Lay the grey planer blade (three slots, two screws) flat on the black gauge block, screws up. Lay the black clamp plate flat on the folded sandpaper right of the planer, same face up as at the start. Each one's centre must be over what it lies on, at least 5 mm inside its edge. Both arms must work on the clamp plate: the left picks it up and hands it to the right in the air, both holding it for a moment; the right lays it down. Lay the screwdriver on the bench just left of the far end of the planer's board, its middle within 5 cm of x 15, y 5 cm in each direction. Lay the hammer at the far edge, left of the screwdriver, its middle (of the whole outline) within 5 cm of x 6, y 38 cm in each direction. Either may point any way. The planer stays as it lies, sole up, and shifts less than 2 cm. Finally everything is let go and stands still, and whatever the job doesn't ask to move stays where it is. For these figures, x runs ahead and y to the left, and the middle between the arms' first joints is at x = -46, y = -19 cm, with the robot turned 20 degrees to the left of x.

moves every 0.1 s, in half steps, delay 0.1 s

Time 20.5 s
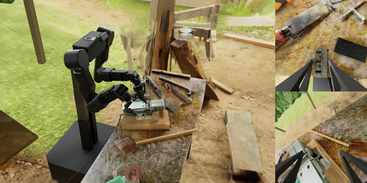C535 R503757573575560473442541430099e419784613 L509805682548586484469500405034e422784731

L496504499501500501467
L496504499501500501467
L497504497499500501467
L497488497
L499472499
L500450497499508499490
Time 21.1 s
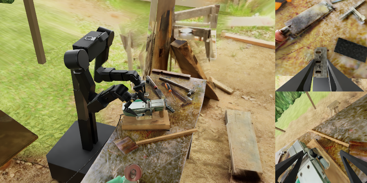C535 R503757573575560473442541430099e419784613 L508805682546588485469500405034e423784732

L503432494498514496490
L515432495498524490490
L519448488495532487490
L514470494500536492490
L508478491500538494490e557478568
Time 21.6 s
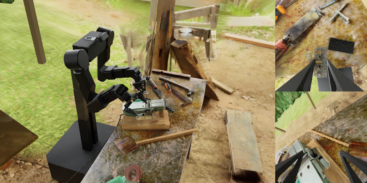C535 R503757573575560473442541430099e419784613 L508798680539588473447497415034e431782739

L513480493501536493490e564474569
L511486494503538491490
L510492490501538496490
L508496491501538499490
L514494494501538496490e574460553
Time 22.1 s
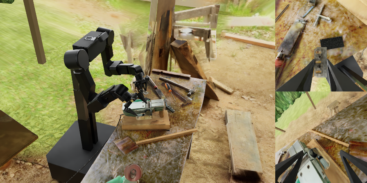C535 R503757573575560473442541430099e419784613 L508795676529587459421498439034e444776753

L513496495503538497490e577454553
L511498500507538496490
L511496491503536497490
L507498490501538499490
L511498494500538497490e573452525
